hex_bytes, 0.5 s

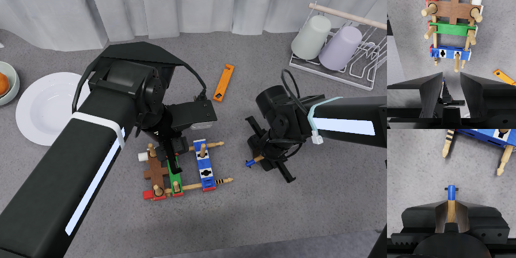R 164 700 206, -14 99 -4, -47 -3 88, 11. L -28 564 200, 29 96 0, -26 8 96, 27. Camera 756, 1 92 38, 100 -1 0

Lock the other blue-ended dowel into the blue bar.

9018527366BB72B585FFF93076F5BF86C6EB6CDAF6
